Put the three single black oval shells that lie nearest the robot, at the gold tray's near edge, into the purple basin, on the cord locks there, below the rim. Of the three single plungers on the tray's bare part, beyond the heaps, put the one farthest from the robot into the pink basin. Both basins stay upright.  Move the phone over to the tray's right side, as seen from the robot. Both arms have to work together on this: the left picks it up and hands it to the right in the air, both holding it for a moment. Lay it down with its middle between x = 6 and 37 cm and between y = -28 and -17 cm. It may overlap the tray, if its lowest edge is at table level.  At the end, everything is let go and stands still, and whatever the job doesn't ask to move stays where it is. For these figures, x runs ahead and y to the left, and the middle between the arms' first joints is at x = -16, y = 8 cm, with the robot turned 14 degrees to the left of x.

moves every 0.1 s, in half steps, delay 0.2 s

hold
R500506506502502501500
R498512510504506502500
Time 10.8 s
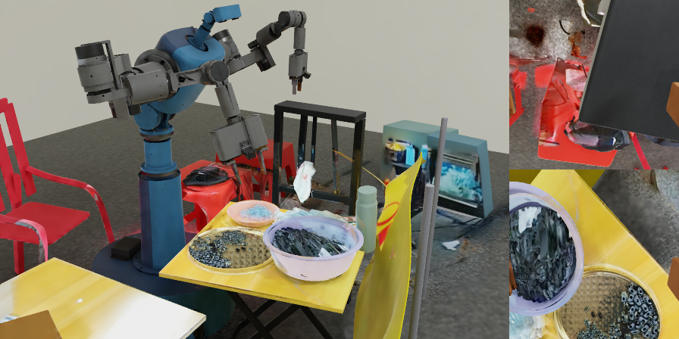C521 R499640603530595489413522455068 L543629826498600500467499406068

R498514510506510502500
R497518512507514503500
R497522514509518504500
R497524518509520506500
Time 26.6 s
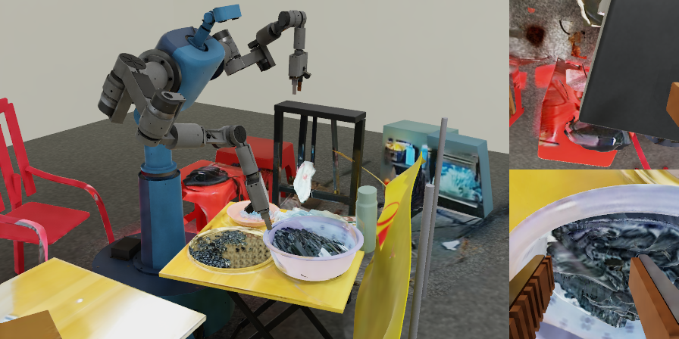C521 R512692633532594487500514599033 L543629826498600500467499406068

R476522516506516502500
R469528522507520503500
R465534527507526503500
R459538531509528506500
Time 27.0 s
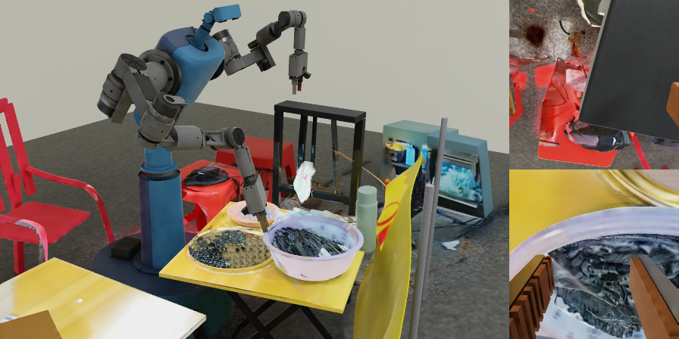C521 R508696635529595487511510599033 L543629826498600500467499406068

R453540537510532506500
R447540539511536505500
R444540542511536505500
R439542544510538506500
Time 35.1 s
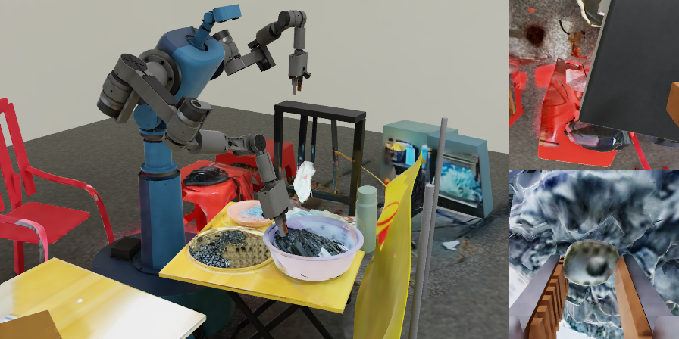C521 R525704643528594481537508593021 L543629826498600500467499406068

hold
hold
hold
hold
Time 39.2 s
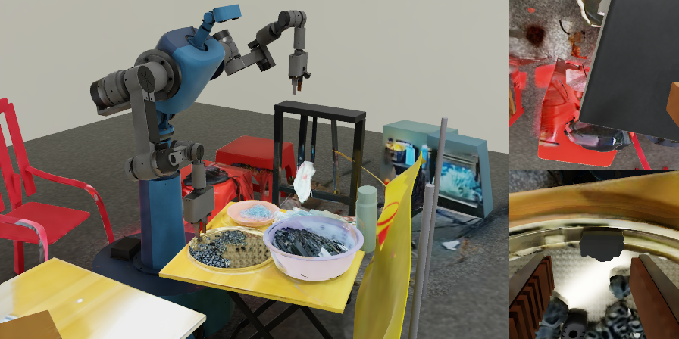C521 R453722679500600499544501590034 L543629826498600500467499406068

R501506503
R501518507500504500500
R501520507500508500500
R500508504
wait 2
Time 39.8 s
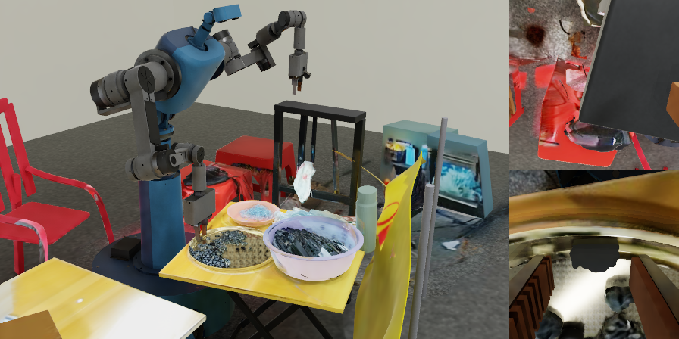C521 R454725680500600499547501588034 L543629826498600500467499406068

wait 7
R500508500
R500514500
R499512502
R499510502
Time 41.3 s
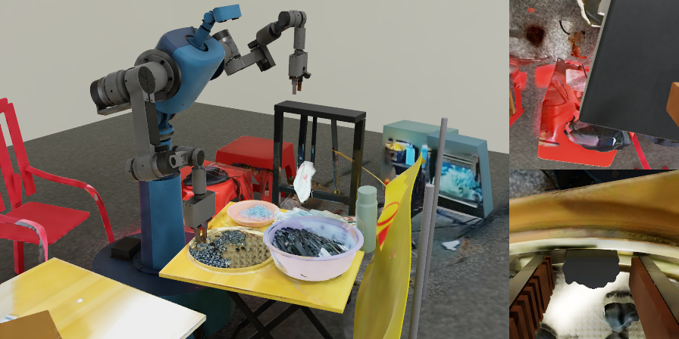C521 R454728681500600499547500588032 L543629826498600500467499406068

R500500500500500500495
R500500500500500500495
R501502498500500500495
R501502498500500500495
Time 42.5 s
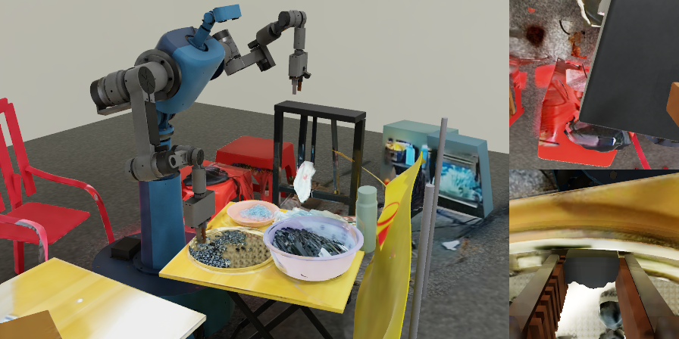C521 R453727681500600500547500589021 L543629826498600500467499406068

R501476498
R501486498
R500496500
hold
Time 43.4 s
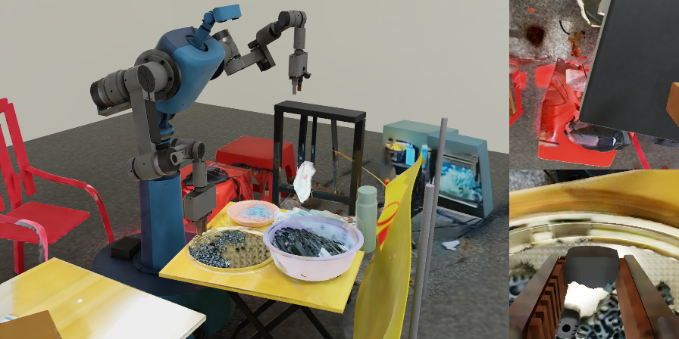C521 R456721680501600499547501588021 L543629826498600500467499406068

R677444436483518478500
R682422436483518478500
R671408440485518479500
R651400452489518478500
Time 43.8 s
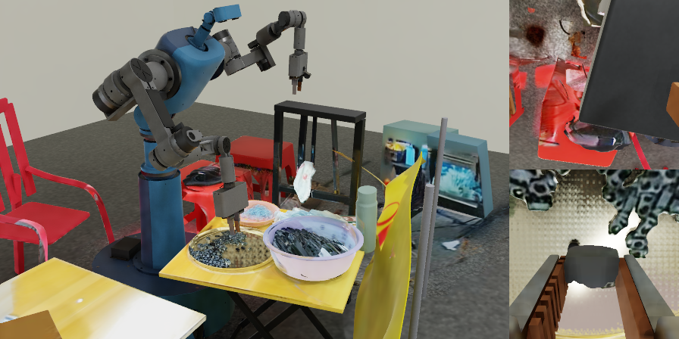C521 R489713667513598486558504582021 L543629826498600500467499406068

R613412466492514482500
R567442480496508490500
R525476493
R505496498
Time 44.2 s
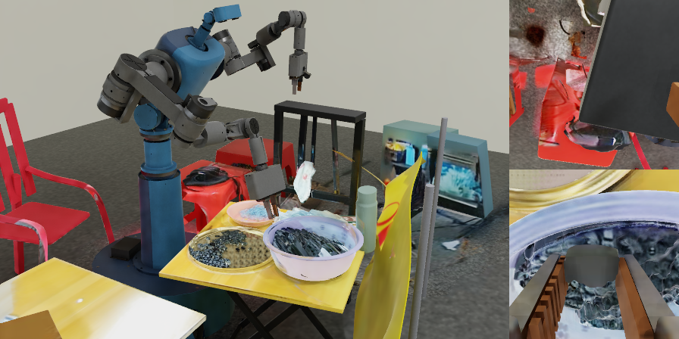C521 R517694658524594477567501574021 L543629826498600500467499406068

hold
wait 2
R508508497
R526530489
R542554481
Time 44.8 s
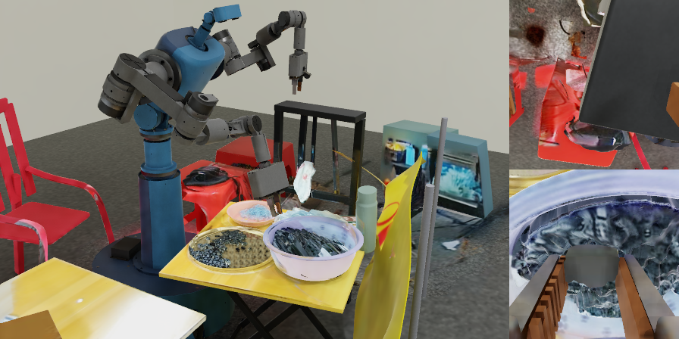C521 R519693657524594476568501573021 L543629826498600500467499406068

R545564473
R540558471
R524538479
R507514494
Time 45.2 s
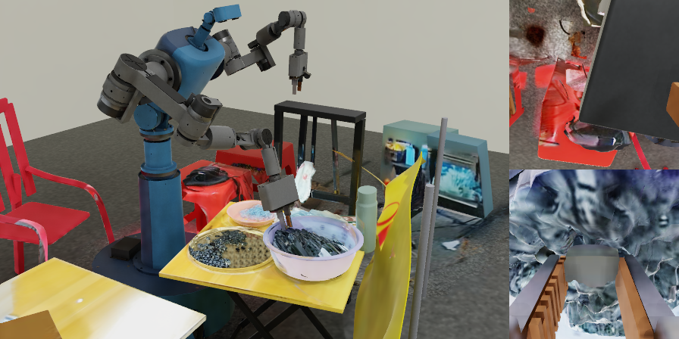C521 R527704651524594476568501573021 L543629826498600500467499406068

hold
hold
hold
hold
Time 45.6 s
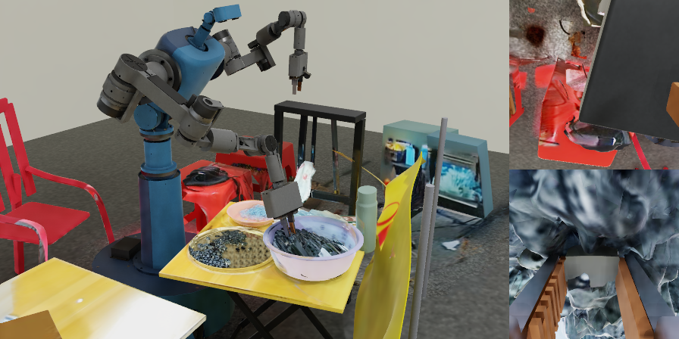C521 R529707649524594476568501573021 L543629826498600500467499406068

R500496500500500500514
R500492500500500500509
R501496498
hold
hold
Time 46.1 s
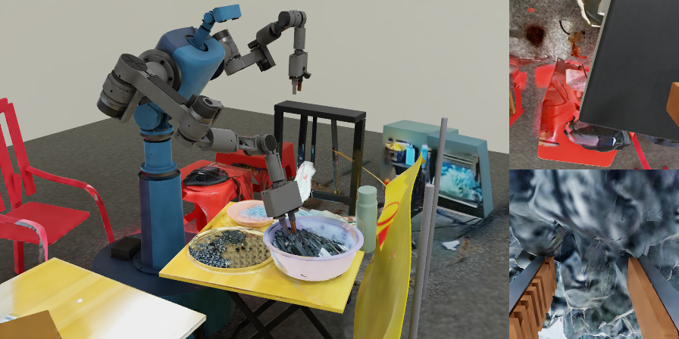C521 R529707650524594476568501574031 L543629826498600500467499406068

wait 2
R495492507
R478476521
R458460535
R446448538
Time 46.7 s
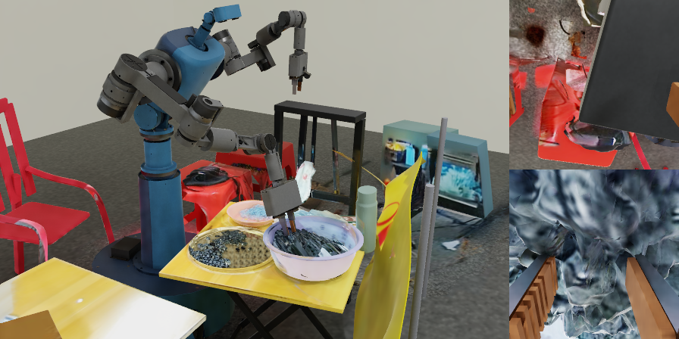C521 R528705651524594476568501574030 L543629826498600500467499406068

R443442535
R448448522
R465466512
R488488504
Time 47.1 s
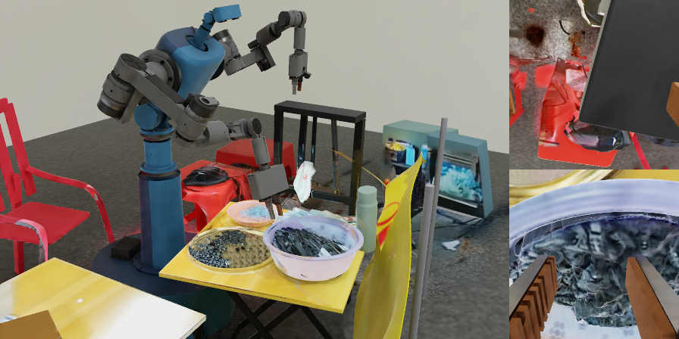C521 R517694659524594476568501573030 L543629826498600500467499406068

hold
hold
hold
hold
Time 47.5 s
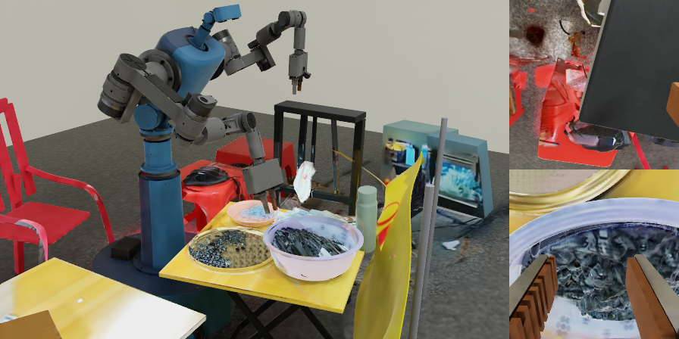C521 R514691660524594476568501574030 L543629826498600500467499406068

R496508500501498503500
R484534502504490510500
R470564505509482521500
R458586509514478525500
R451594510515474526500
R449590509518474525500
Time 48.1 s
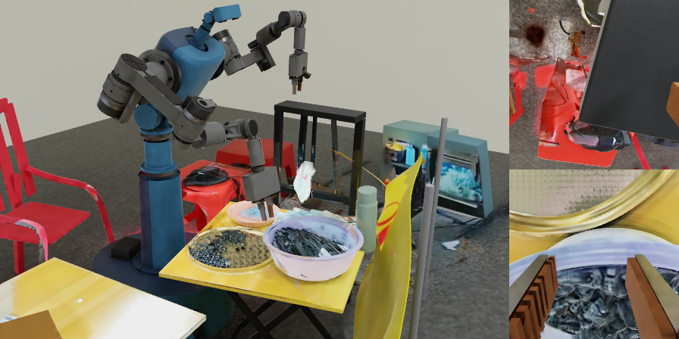C521 R510700661517597482559504580030 L543629826498600500467499406068

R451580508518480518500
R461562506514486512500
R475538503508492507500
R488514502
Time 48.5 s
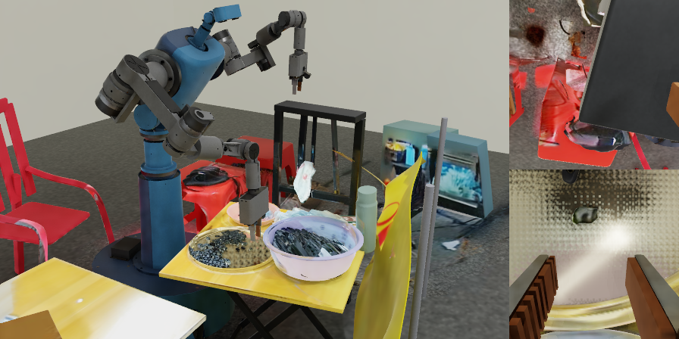C521 R500718663503600497543502590030 L543629826498600500467499406068

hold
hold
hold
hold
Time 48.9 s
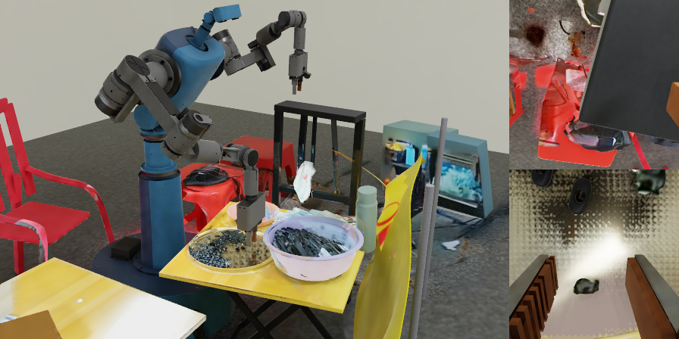C521 R498722663501600499541501591030 L543629826498600500467499406068

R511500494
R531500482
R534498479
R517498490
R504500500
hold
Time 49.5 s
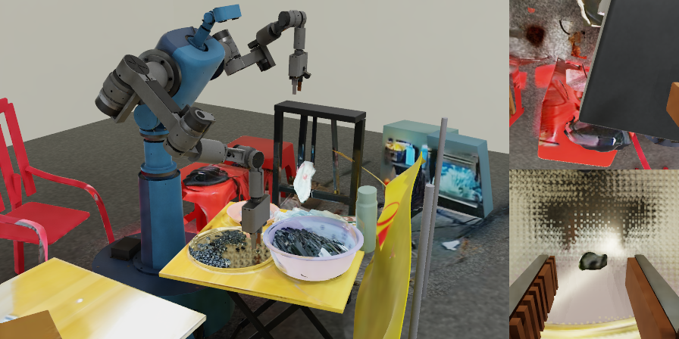C521 R502722660500600499541501591030 L543629826498600500467499406068

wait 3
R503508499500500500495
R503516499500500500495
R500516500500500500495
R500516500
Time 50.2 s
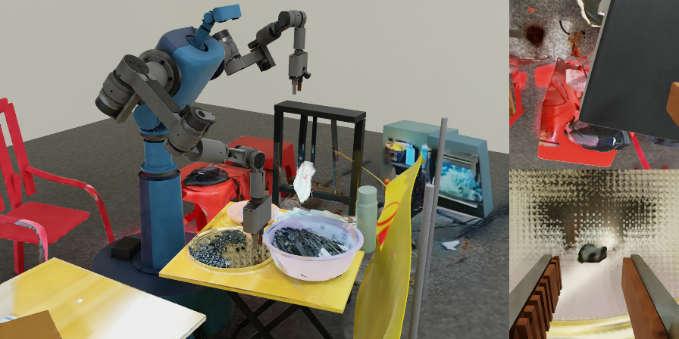C521 R503723660500600499541500591026 L543629826498600500467499406068

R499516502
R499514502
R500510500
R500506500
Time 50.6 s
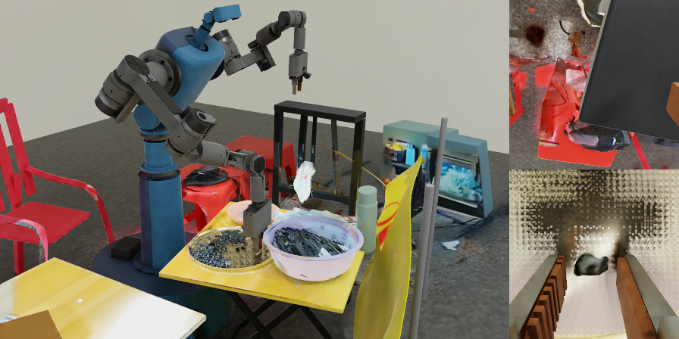C521 R503726660500600499541500591022 L543629826498600500467499406068

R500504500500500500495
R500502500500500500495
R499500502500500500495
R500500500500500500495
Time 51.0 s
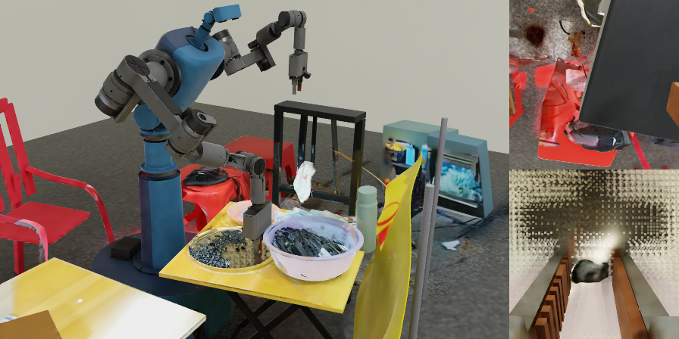C521 R503728660501600499541500591018 L543629826498600500467499406068

R500500500500500500495
R500500500500500500495
R500500500500500500495
R500494500500500500509
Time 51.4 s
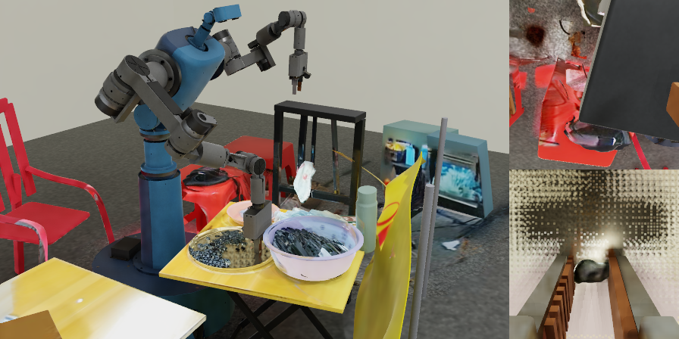C521 R503728660501600499541500591015 L543629826498600500467499406068

R500490500
R500482500
R501476498
R501476498
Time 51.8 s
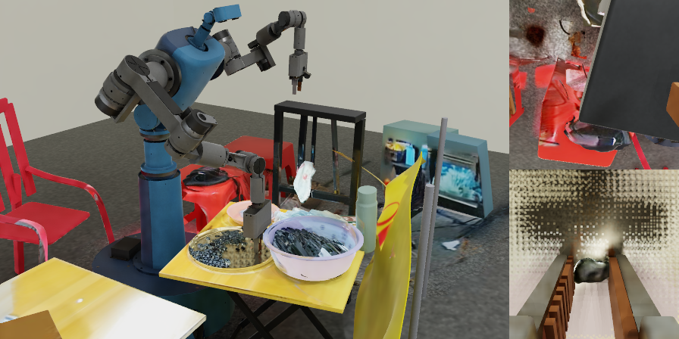C521 R503726660501600500541500591015 L543629826498600500467499406068

R501474498
R500486500
hold
hold
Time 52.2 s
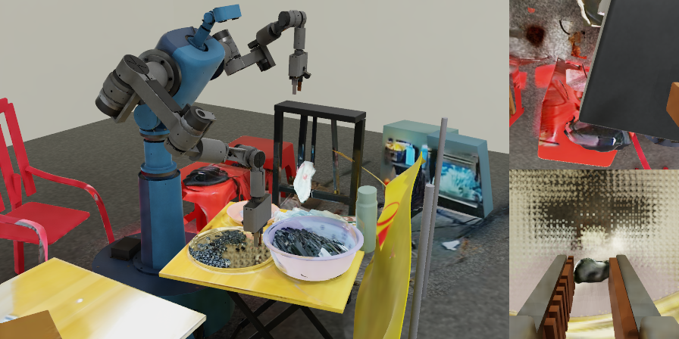C521 R503722660501600500541500591015 L543629826498600500467499406068

hold
R499502519503496499500
R493504575506488490500
R484498645514482477500
R477478689523478470500
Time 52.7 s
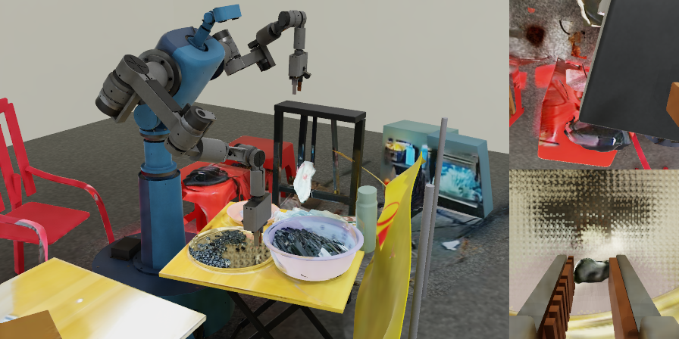C521 R503721664503600500539499592015 L543629826498600500467499406068

R474454701530480469500
R473442677530486473500
R480452617522492483500
R492480546509498495500
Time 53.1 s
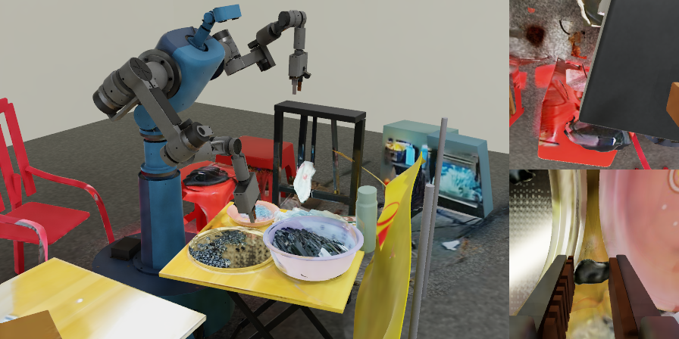C521 R498715702522596519523476594015 L543629826498600500467499406068

R499496508
hold
hold
hold
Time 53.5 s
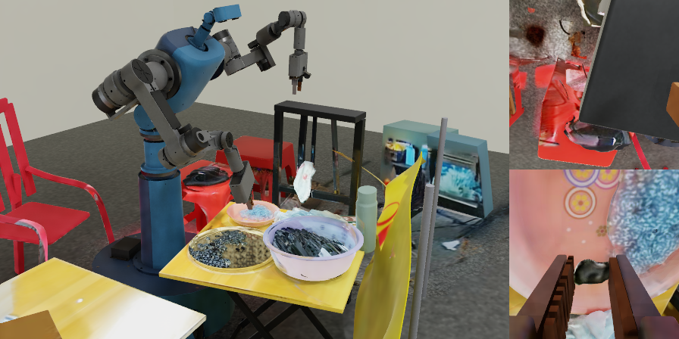C521 R497711713526593527520468593015 L543629826498600500467499406068

R505516504
R513554512
R514578519
R508562516
R501524509
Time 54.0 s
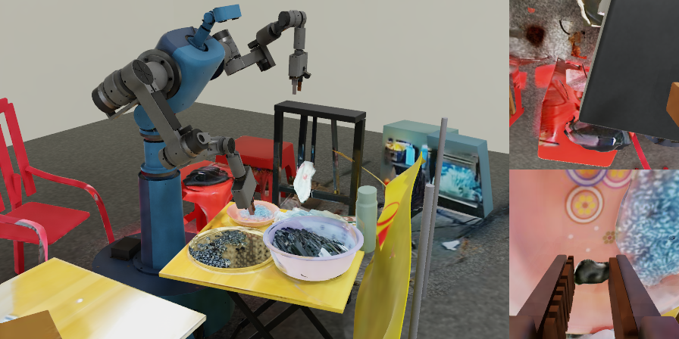C521 R499718714526593526520469593015 L543629826498600500467499406068

R499504502
hold
hold
hold
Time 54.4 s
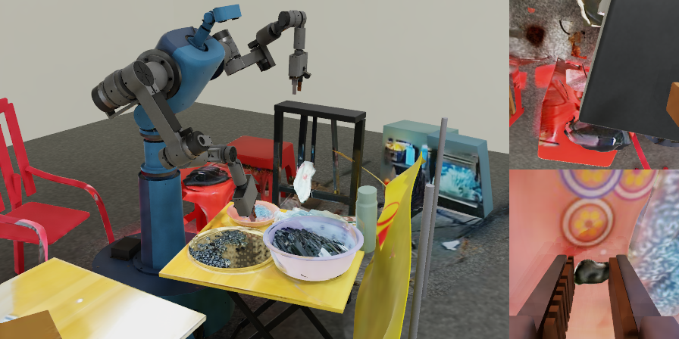C521 R499724715526593526520469593015 L543629826498600500467499406068

R500496500500500500514
R500492500500500500510
R500494500
hold
hold
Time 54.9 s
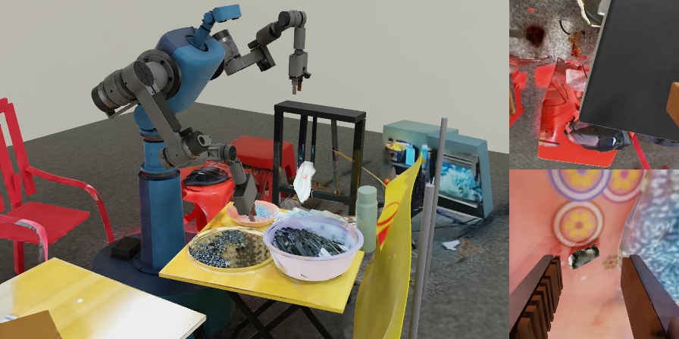C521 R499723716526593526520468593026 L543629826498600500467499406068

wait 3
R502500501503500499500
R503496503510500496500
R503488503519500490500
R501478503527500487500
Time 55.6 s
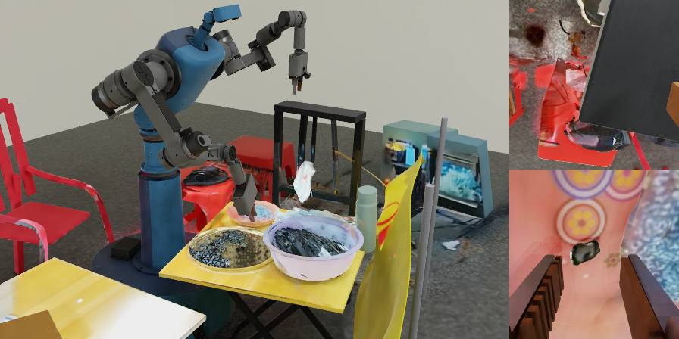C521 R499723716527592528520466592025 L543629826498600500467499406068

R499466502531498487500
R494454498534498486500
R490438498537500483500
R483428493536500485500
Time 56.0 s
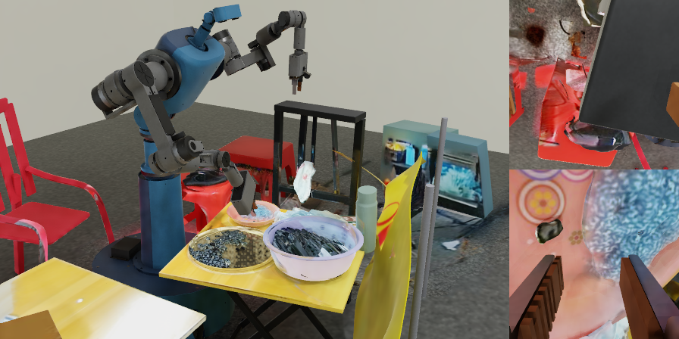C521 R500716717535581547514446583025 L543629826498600500467499406068

R481424492534498486500
R482432491529498488500
R484444491521498491500
R490466494510500496500
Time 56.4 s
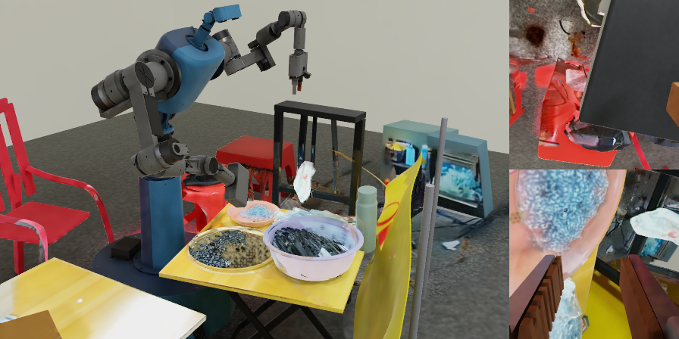C521 R497700717543561567506424565025 L543629826498600500467499406068

R495488496
hold
hold
hold
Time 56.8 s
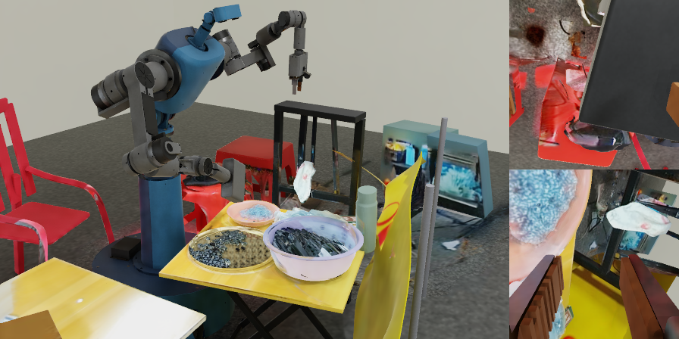C521 R495694716544554571503420559025 L543629826498600500467499406068

hold
L502500496
L510500485496502498500
L522498468493504497500
L531498450488506497500
L540498434484508496500
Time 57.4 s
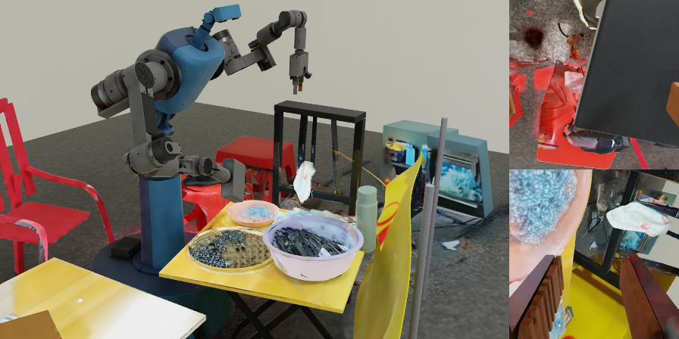C521 R495694716544554571503420559025 L545628824499600498466498406068

L546496419481510494500
L552494405477512493500
L558492390475510492500
L561490376471510491500
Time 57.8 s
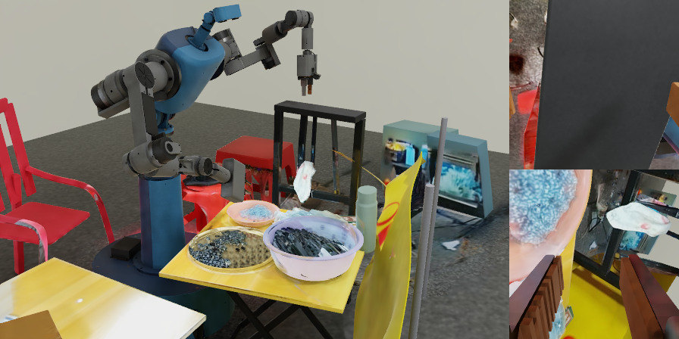C521 R495694716544554571503420559025 L554628808502599485460487409068

L565488362470512490500
L564484353468512489500
L562480342466510488500
L562478333464508488500
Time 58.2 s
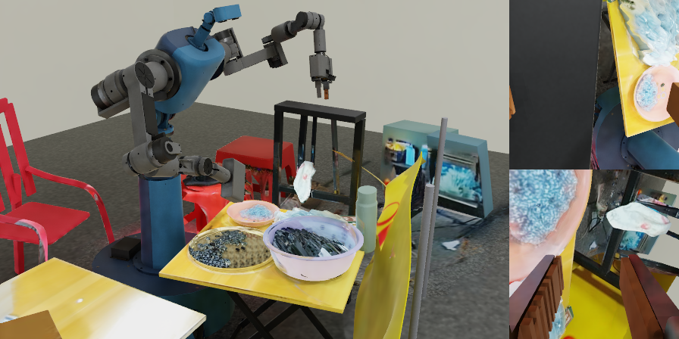C521 R495694716544554571503420559025 L568625781507593463451471418068

L557476329463508485500
L553474327463506485500
L551472328463504485500
L545470331461502484500
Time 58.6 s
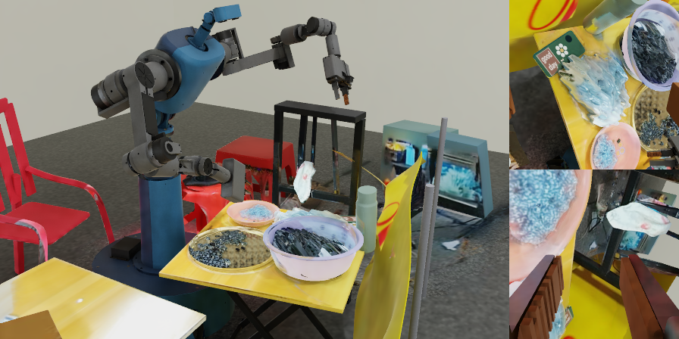C521 R495694716544554571503420559025 L581620745513578438442456432068

L539468335461500484500
L532468347463498485500
L529466354466494484500
L521468364466492484500
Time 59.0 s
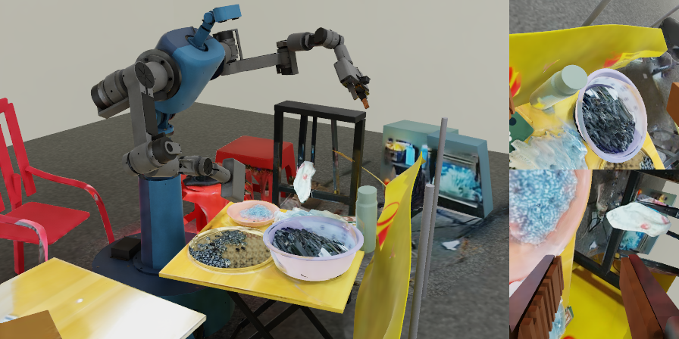C521 R495694716544554571503420559025 L592612709521554419435446447068

L512468375466492484500
L511472394469490485500
L505474407473488487500
L501476423474486489500
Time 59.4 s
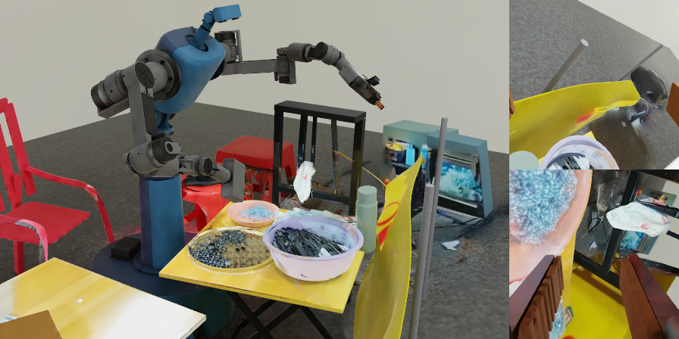C521 R495694716544554571503420559025 L597605681532528410431442457068

L499476435475486488500
L494480446477486488500
L490484455480486490500
L492486467484486491500
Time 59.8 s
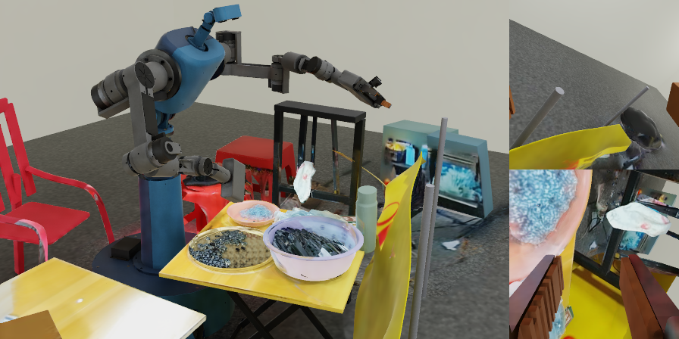C521 R495694716544554571503420559025 L598599666543507410430440462068

L491488475485488494500
L490492483489490495500
L492494488491490494500
L492494493493494497500
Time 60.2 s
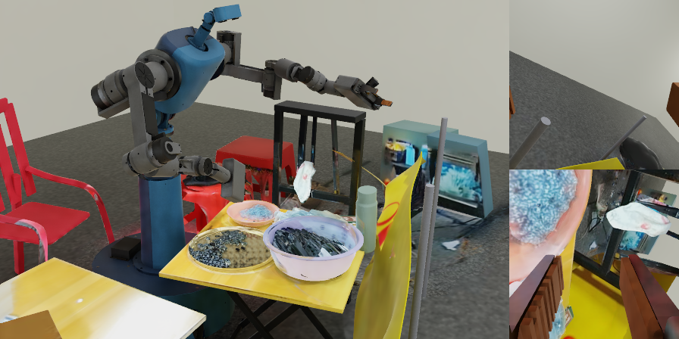C521 R495694716544554571503420559025 L597596659552493415430440462068

L493498495
hold
hold
hold
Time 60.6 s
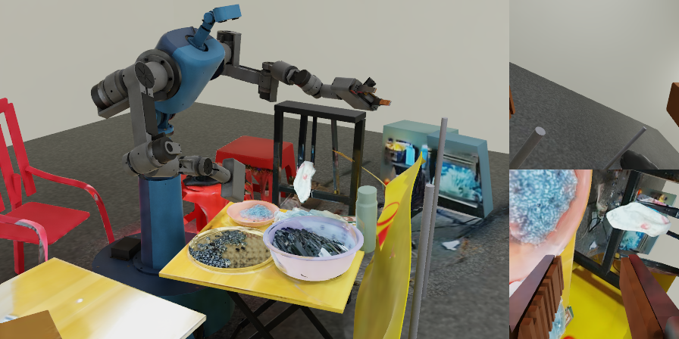C521 R495694716544554571503420559025 L595595658555489417430440462068

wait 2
L506514507495496507500
L518554525487490521500
L533610552478482538500
L545668585468472556500
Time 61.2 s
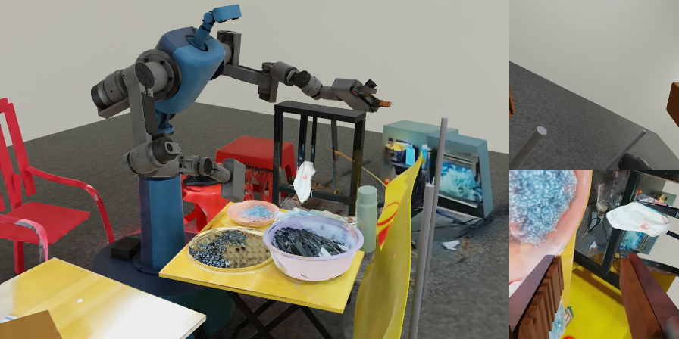C521 R495694716544554571503420559025 L597598659557489419434436462068

L540718618465462566500
L523760650467452571500
L493780676473444571500
L458782692481440568500
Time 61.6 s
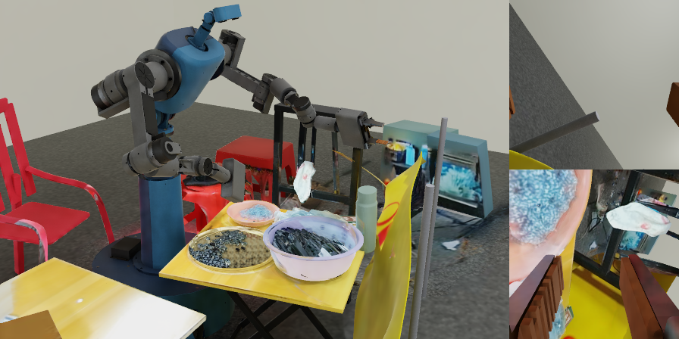C521 R495694716544554571503420559025 L605637680577500437476407470068

L427762695488440560500
L408724678495446550500
L410666641499460539500
L441594586502476522500
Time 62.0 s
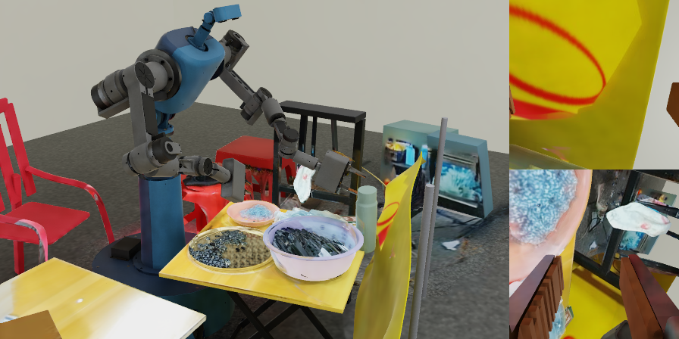C521 R495694716544554571503420559025 L594695720590535472532406486068

L476534531501490507500
L496506505
hold
hold
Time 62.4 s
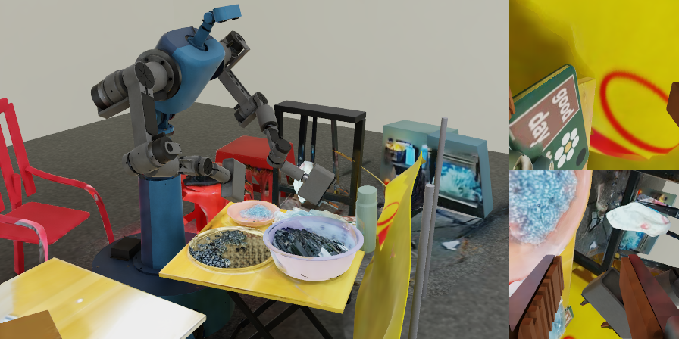C521 R495694716544554571503420559025 L584713735587548486547412493068

hold
L503502493499504502500
L516504472501516503500
L529504449501526503500
L533502440501532503500
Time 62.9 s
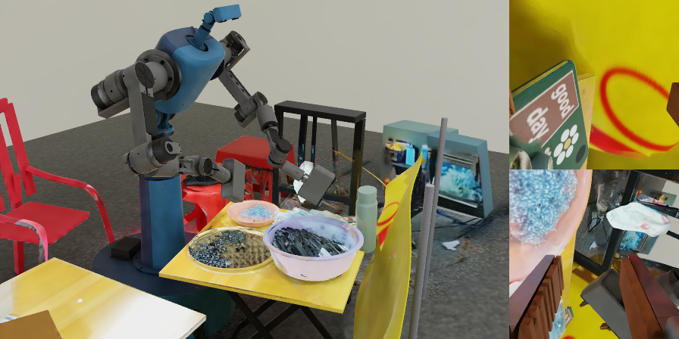C521 R495694716544554571503420559025 L584713733586548483547412492068

L528498438501534503500
L520496450501528503500
L513496469499518502500
L505498489500506500500
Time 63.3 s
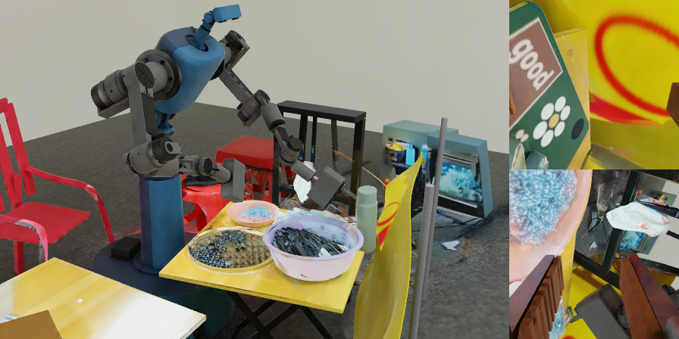C521 R495694716544554571503420559025 L591713722579550465546414480068

hold
hold
hold
hold
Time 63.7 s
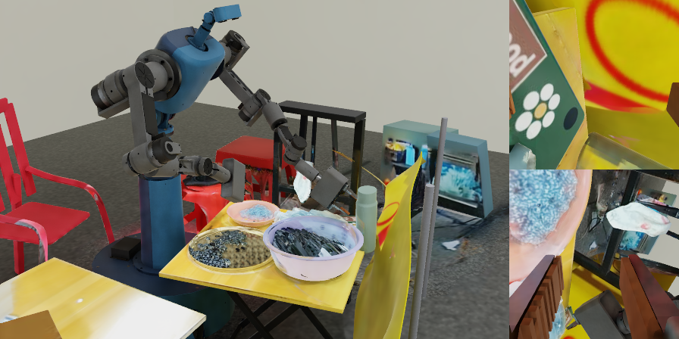C521 R495694716544554571503420559025 L592713719577551461545414477068

L500506496499506502500
L499512493501510503500
L498508495501506503500
L500506496501506503500
L499508493501510503500
L500508496502508501500
